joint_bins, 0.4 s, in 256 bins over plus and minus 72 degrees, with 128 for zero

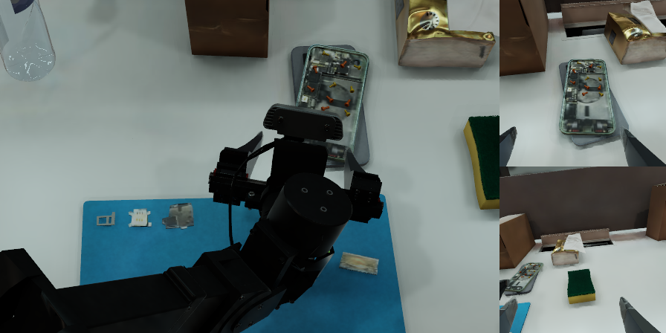R joints 0 4 0 1 2 5, 247 -304 172, 100 -2 -4, -2 -99 -10, 85. L joints -51 128 79 24 -36 -14, 443 -76 66, 90 -18 -40, -20 -98 -1, 85. Camera 3 0 860, 47 -2 -88, -1 -100 2

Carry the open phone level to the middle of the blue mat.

128 128 128 128 128 128 255 128 133 134 127 128 128 255
